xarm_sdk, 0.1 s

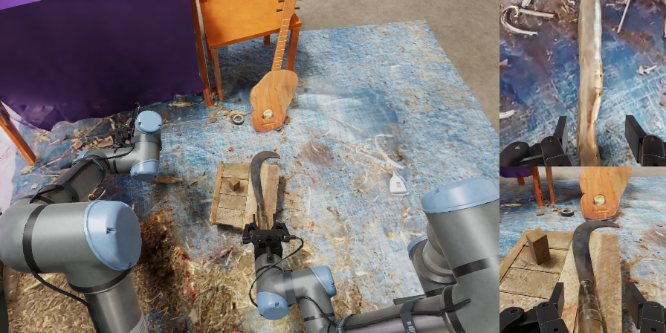R 361 -26 163, 90 -9 -42, -10 -99 0, 58. L 649 381 110, 14 35 -93, 93 -38 0, 54. Camera 2 71 1135, 49 -7 -87, -14 -99 0
right.set_servo_cartesian([361.2, -25.8, 163.3, 180.0, -65.1, -5.8])
right.set_gripper_position(558)
left.set_servo_cartesian([649.4, 381.0, 110.0, 179.9, -22.2, 67.9])
left.set_gripper_position(528)

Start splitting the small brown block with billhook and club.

right.set_servo_cartesian([361.3, -25.1, 163.4, 179.9, -65.1, -5.7])
right.set_gripper_position(561)
left.set_servo_cartesian([649.3, 382.9, 104.5, 180.0, -22.3, 67.8])
left.set_gripper_position(526)
